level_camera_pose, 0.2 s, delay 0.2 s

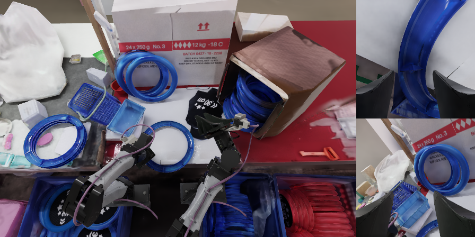R 101 625 353, -41 -28 87, 67 55 50, 56. L -156 972 282, -5 95 31, 76 -17 63, 55. Camera 995, 1 88 48, 100 -1 0
R525656338459472587567555550056 L461743320495595531576483563055

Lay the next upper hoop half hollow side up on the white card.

L461736318497595530576483563056
